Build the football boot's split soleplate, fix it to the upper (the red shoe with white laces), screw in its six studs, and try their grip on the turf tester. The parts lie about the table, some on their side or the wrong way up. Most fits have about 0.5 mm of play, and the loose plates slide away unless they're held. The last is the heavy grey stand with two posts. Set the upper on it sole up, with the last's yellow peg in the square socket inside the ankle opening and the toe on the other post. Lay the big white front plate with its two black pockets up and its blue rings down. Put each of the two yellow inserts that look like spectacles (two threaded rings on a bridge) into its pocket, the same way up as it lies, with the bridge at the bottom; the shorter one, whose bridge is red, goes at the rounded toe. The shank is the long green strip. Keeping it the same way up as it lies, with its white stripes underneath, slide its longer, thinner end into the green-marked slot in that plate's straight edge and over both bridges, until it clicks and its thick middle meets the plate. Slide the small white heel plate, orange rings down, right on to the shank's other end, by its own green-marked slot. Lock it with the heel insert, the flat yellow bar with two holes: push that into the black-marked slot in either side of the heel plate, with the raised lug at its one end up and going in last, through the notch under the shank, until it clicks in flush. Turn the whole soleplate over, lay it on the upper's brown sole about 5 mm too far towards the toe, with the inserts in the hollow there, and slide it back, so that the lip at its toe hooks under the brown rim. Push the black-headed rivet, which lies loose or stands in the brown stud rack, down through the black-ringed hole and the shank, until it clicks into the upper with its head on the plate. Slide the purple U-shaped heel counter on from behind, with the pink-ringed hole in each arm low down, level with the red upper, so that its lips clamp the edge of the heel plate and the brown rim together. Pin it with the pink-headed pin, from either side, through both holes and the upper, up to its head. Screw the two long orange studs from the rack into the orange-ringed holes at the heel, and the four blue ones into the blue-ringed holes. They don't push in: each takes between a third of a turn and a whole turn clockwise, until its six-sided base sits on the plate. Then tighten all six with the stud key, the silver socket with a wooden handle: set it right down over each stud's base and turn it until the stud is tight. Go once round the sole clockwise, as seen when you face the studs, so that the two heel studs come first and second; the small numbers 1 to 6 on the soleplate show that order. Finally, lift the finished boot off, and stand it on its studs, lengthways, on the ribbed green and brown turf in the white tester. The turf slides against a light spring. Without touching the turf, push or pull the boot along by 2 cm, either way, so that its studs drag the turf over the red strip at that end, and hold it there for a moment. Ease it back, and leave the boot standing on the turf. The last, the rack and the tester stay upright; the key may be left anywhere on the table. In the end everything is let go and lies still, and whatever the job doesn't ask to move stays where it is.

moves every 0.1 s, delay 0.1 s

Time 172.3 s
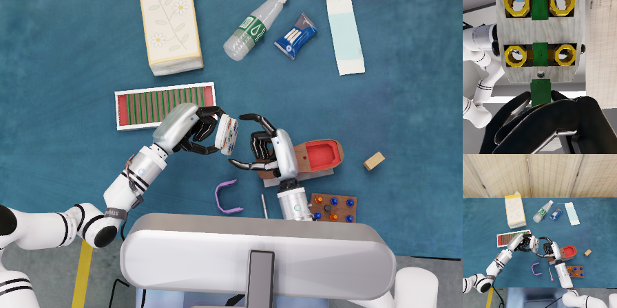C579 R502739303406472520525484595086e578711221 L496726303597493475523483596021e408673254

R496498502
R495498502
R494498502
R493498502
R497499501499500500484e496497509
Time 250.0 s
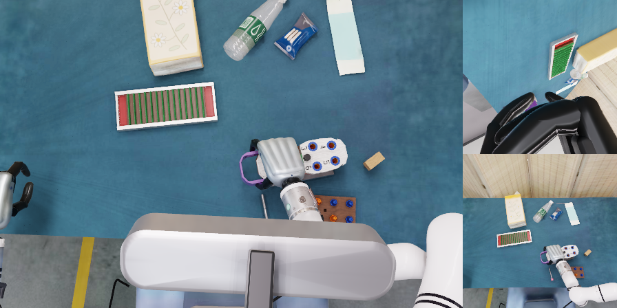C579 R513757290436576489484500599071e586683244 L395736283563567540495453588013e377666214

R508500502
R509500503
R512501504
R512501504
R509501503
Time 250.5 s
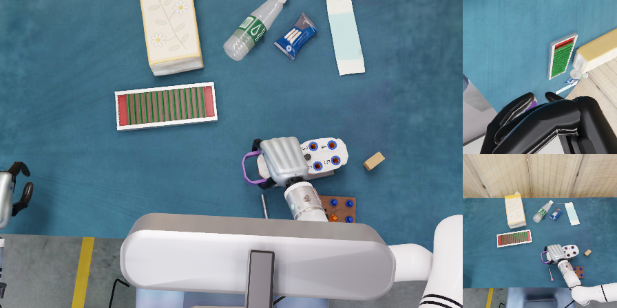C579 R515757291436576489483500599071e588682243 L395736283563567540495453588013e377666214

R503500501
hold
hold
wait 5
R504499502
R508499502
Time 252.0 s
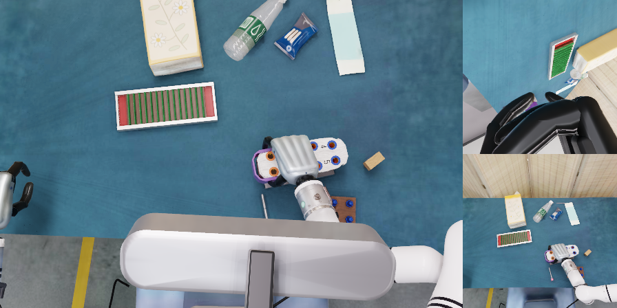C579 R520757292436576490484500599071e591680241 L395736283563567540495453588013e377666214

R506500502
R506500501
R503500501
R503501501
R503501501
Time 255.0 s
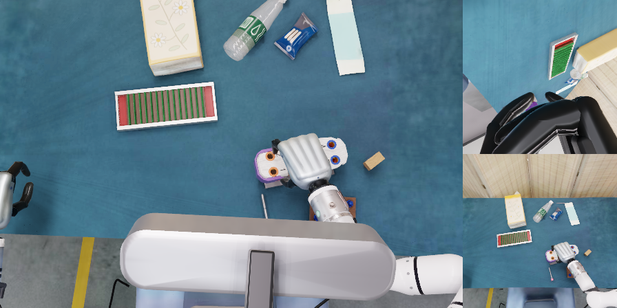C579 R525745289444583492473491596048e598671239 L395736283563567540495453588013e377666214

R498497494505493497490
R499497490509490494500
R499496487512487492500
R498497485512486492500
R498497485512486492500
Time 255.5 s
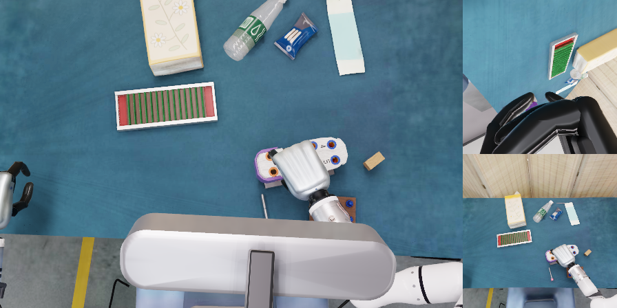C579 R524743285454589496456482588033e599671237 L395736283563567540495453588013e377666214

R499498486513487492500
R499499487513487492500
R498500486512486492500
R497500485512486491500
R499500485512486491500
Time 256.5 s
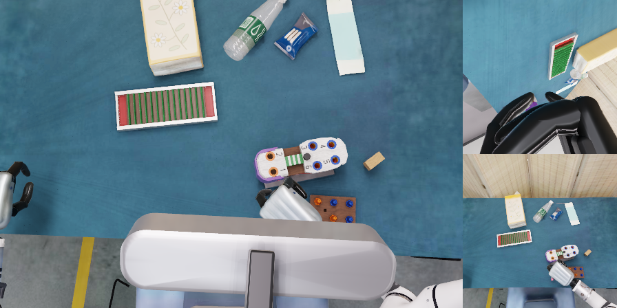C579 R523743272481596522415473544033e602673232 L395736283563567540495453588013e377666214

R498506485512486492500
R497508485512486492500
R497511485513486491500
R497514484512486492500
R497521484512485492500
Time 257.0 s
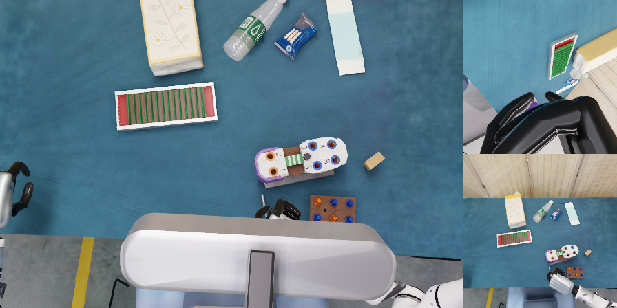C579 R523747265489591539403481517033e601675233 L395736283563567540495453588013e377666214

R497526484512485492500
R497531485511487492500
R497532487509489494500
R497529488507491495500
R497516492503495497500
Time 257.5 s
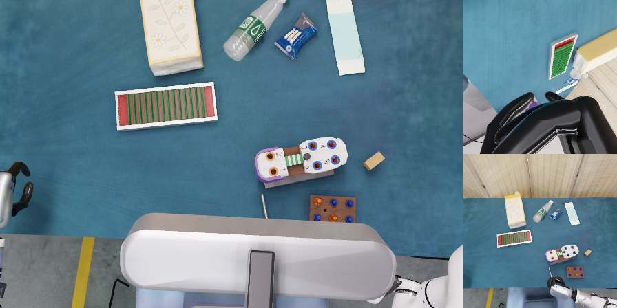C579 R522761259491584554400494493033e598684233 L395736283563567540495453588013e377666214

R497513495502497499500
R498516497502497499500
R498517495502497498500
R498512496502497499500
R499510496
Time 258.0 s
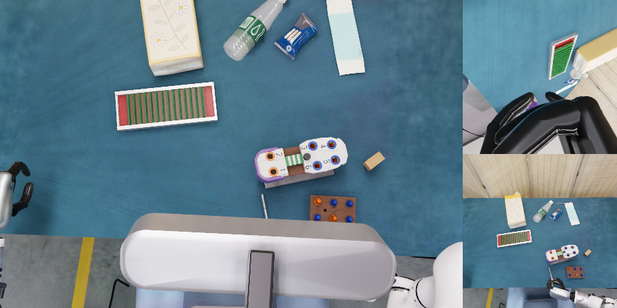C579 R522767258491581558401498488033e595689232 L395736283563567540495453588013e377666214

R499509497501498499500
R498508497
R499508497501498499500
R499509496
R499507497
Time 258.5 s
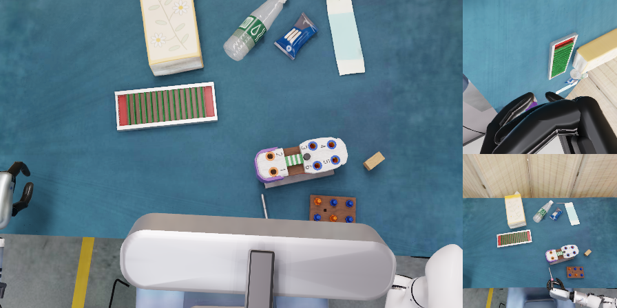C579 R521772258491580559401500485033e593693231 L395736283563567540495453588014e377666214

R498503497
R499501498
R499501498
R499501498
R499501498
R500501498
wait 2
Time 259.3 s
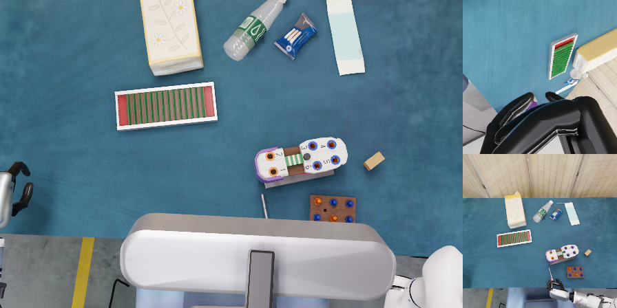C579 R521773257491580559401500484033e592694230 L395736283563567540495453588014e377666214

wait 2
R499506501
R498511502500499499500
R497511501
R498507501
R498505501
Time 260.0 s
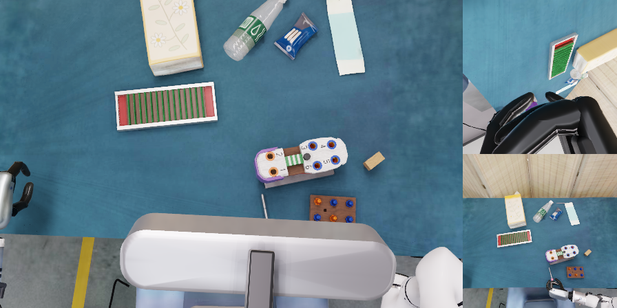C579 R521777258491580559401501483033e590697230 L395736283563567540495453588014e377666214

R499506502
R499507501
R500506501
R499503501500500501485
R499501502500500501485
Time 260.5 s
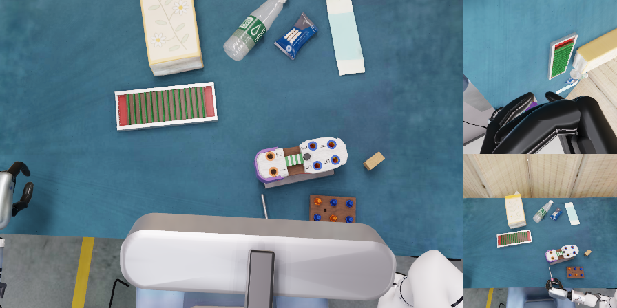C579 R520780258491580559401501483028e588699229 L395736283563567540495453588014e377666214

R499501501500500500480
R500501501501500500486
R500500501501500500490
R500500501500500500490
R500500500500500500490
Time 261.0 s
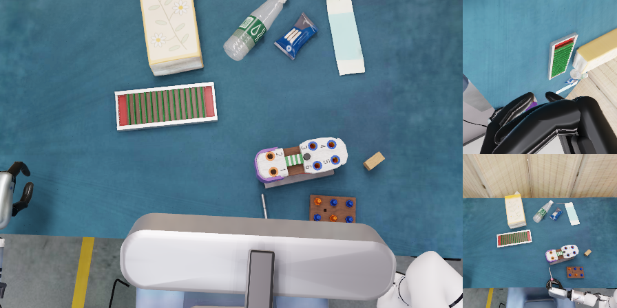C579 R520780259490580559401500483015e588699229 L395736283563567540495453588014e377666214

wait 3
R501483501500500498490
R502466501501500497490
R509468504503499490490
R514481504505499483490
R515488503505499481490
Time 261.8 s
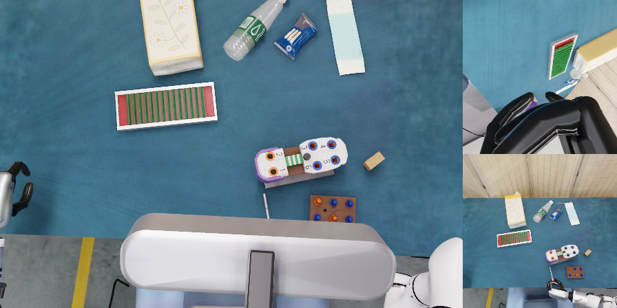C579 R521771258495579561402507482015e593689234 L395736283563567540495453588014e377666214

R514490503504499481490
R514491503504499481490
R514490503505499481490
R510494505503500487490
R506498507500501493490
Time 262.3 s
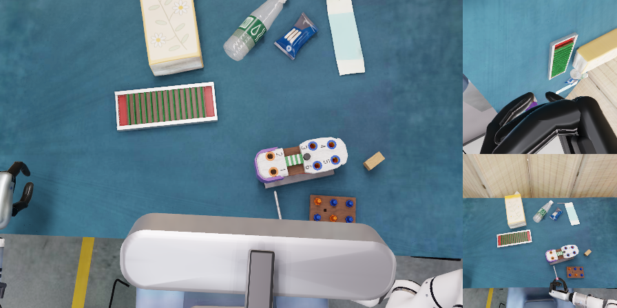C579 R528764259520569569412543482015e599672237 L395736283563567540495453588014e377666214

R503498509501500496490
R501497508501500496490e501494501
R501497508501500496490
R501498506
R501499504
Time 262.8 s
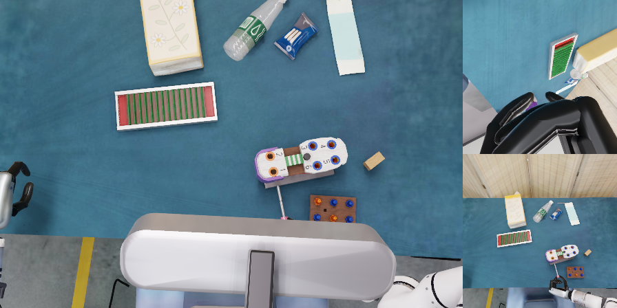C579 R529764262525567570416551482015e599669238 L395736283563567540495453588014e377666214

R500499502
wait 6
R500499502
R500499504
R500499505499499500490
R499499505
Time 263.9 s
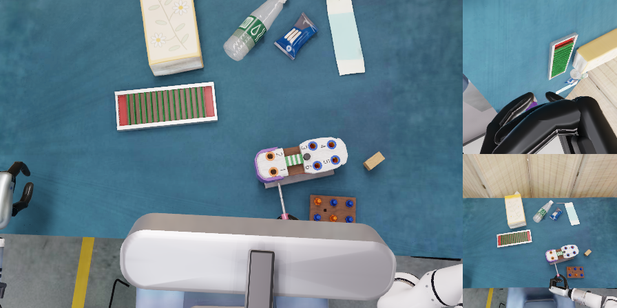C579 R529763263526568569416550482015e599668238 L395736283563567540495453588014e377666214

R499498505
R499498504
R499500503
R499502502
R500502502
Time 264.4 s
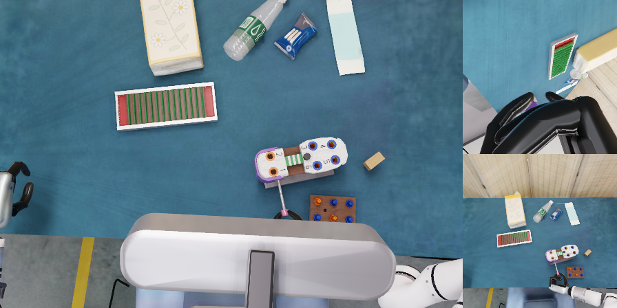C579 R529763266525568569416551481015e598666240 L395736283563567540495453588014e377666214

R500500503
R501500503
R501501504
R501500504
R500500503
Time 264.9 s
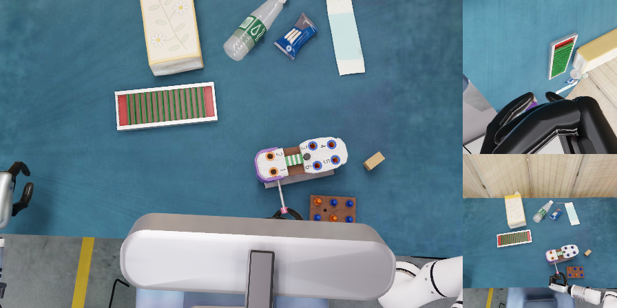C579 R529763267525568569416550481015e597665240 L395736283563567540495453588014e377666214

hold
hold
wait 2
R500500504
R499500506
R499500507
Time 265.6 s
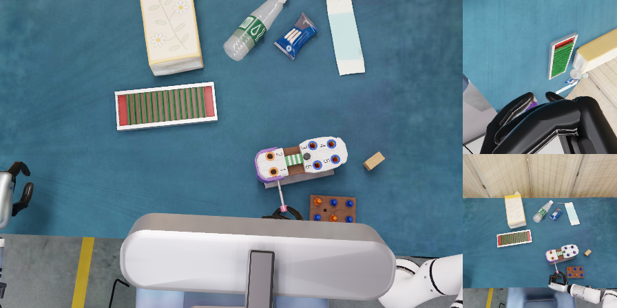C579 R528763268525568569416550481015e597665241 L395736283563567540495453588014e377666214

R500501507
R500501507
R500500507
R500500508
R500500508
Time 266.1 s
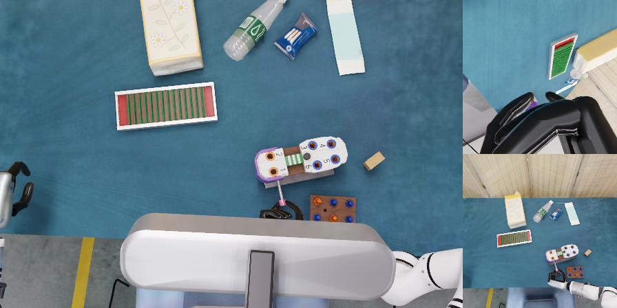C579 R528763271525568569416550481015e595664242 L395736283563567540495453588014e377666214

R500500505
R501499505
R501498507
R501499506
R501499507
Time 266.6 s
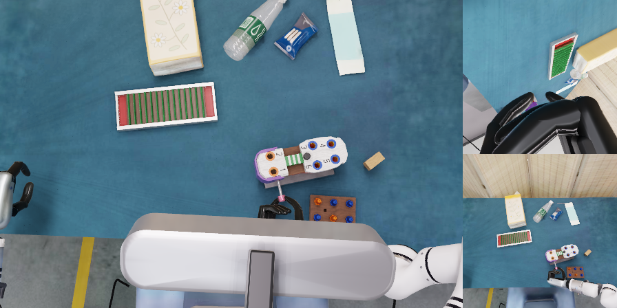C579 R528763274525568569416550480015e594663243 L395736283563567540495453588014e377666214

R500499509
R500499507
R501499504
R501499502
R501499502
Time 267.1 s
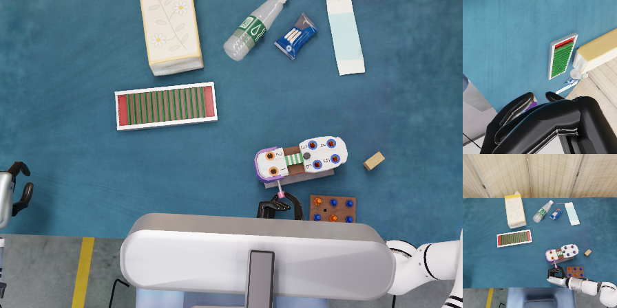C579 R527763276525568569416550480015e594663244 L395736283563567540495453588014e377666214

R501499502
R501499502
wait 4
R500500505
R499500509
R499500510
R498500509
R498500507
R498500506
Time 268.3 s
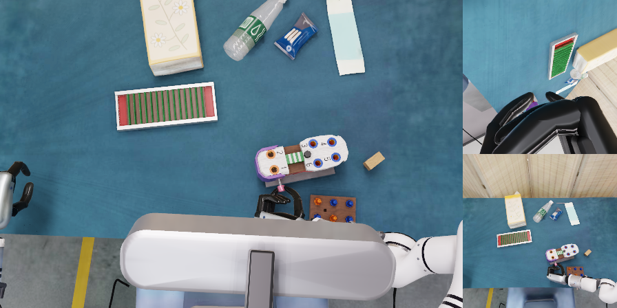C579 R527762279525568569416550481015e592662245 L395736283563567540495453588014e377666214

R498500505
R498500505
R497501506
R497501507
R498501505
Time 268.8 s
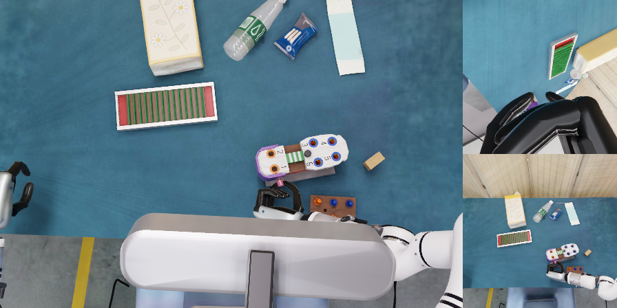C579 R527762283525568569416550481015e591661246 L395736283563567540495453588014e377666214

R498501502
hold
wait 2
R499500499500500500514
hold
R499499498500500500515
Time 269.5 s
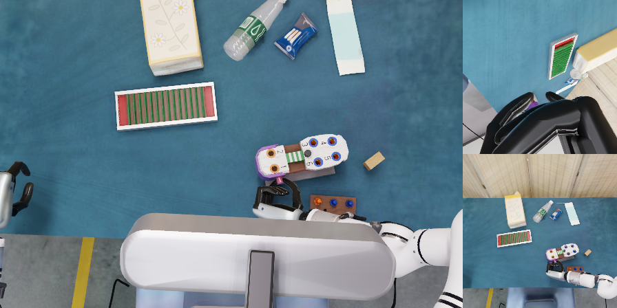C579 R527762284525567569416551481016e590661247 L395736283563567540495453588014e377666214

R499500497499500500509
R500501496499500500506
R500501496
R503490485498500501500
R506479475497501502500
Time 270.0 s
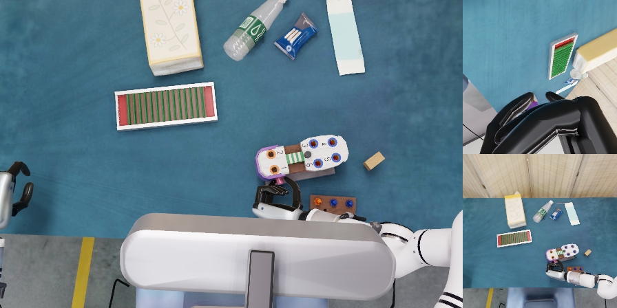C579 R527761283525568569416550481022e591661246 L395736283563567540495453588014e377666214

R511485479494507504500
R515496487490512507500
R515502492489513508500
R513503493490512508500
R513504494489512508500
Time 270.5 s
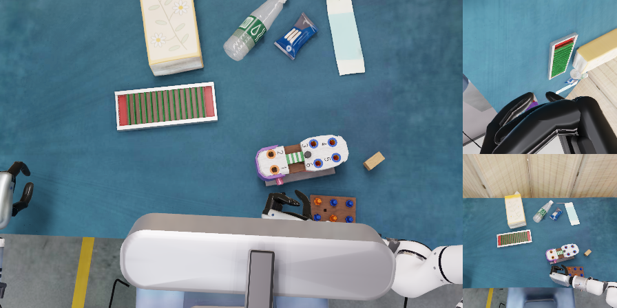C579 R532757275527579555408538490022e596657242 L395736283563567540495453588014e377666214

R513504494489512508500
R513504495490512508500
R513505494489512508500
R513504494489512508500
R513504494490512508500
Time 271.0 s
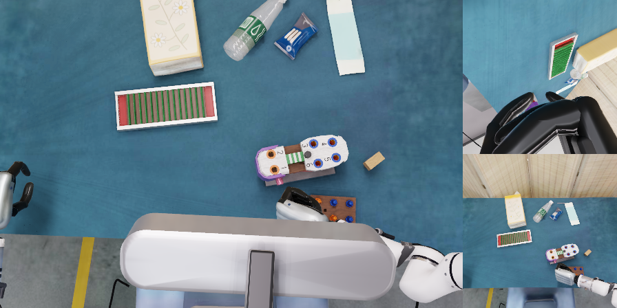C579 R538759273523592531403522506022e599657239 L395736283563567540495453588014e377666214

R513504494490512508500
R513505494489512508500
R513504494489512508500
R513504494490512508500
R513504494490512508500
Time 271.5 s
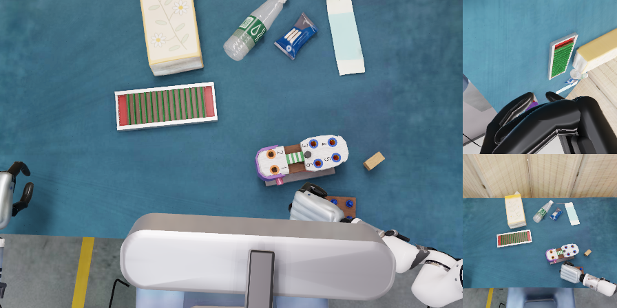C579 R545761271512599508404510525022e602658236 L395736283563567540495453588014e377666214

R513505493489512508500
R513505494489512508500
R513505494489512508500
R513504494490512508500
R513504493490512508500
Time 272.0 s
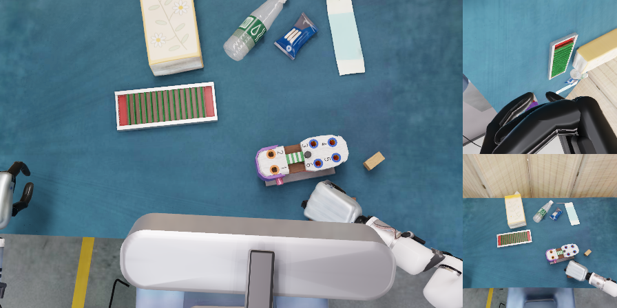C579 R550763268497599490410502544022e604659233 L395736283563567540495453588014e377666214

R513505493489512508500
R513505494489512508500
R513505494489513508500
R512505494489512507500
R507504495493507504500
